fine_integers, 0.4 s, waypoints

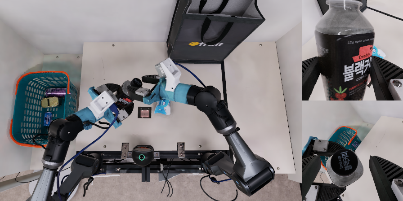R 288 45 492, 32 83 -45, 60 -55 -58, 74. L 260 104 424, 54 -61 -58, -79 -60 -9, 70. Camera 103 1 1095, 21 0 -98, -1 -100 0
28788,4523,49175,-20631,-5223,-7513,7356,25958,10429,42402,22397,-11786,12205,7047

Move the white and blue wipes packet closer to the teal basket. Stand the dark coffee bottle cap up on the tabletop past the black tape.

29136,5025,48681,-20684,-5184,-7574,0,25956,10435,42370,22420,-11770,12201,2950
